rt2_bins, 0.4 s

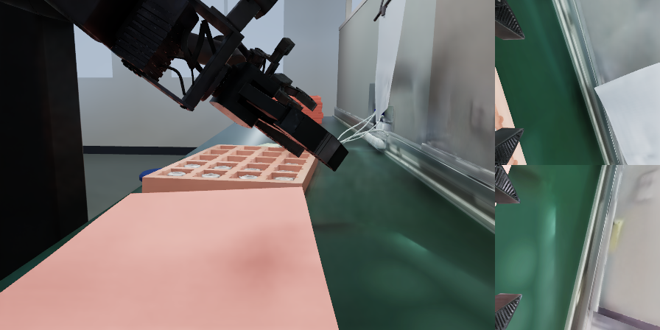R 363 -329 146, 75 26 -60, 34 -94 2, 103. L 377 437 159, 74 -31 -59, -41 -91 -4, 103. Camera 314 -853 239, -10 98 -18, 100 10 0

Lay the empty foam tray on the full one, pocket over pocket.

0 113 103 123 111 139 155 27 111 87 122 145 140 106 28
